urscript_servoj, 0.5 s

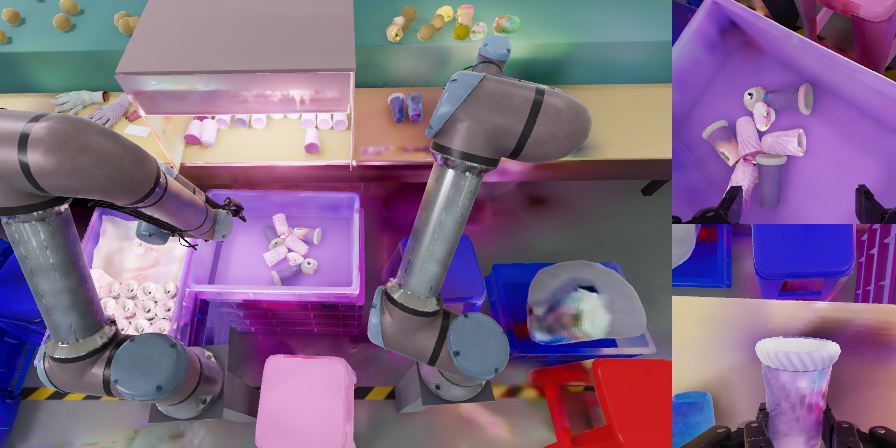R joints 64 -50 81 -126 -88 -23, 724 -489 41, 10 -1 -99, 3 100 0, 42. L joints 80 -59 132 -167 -112 -41, 455 263 -72, 2 -38 -92, -51 79 -34, 88. Camera -150 -45 937, 51 -1 -86, -6 -100 -2
servoj([1.1245, -0.8665, 1.4157, -2.2058, -1.5330, -0.4007]) # right
rq_move(134) # right
servoj([1.4041, -1.0286, 2.2984, -2.9200, -1.9560, -0.7080]) # left
rq_move(0) # left

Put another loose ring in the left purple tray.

servoj([1.1263, -0.9589, 1.4083, -2.0940, -1.5295, -0.3988]) # right
rq_move(64) # right
servoj([0.8473, -0.8464, 2.2457, -3.0243, -1.6349, -1.8518]) # left
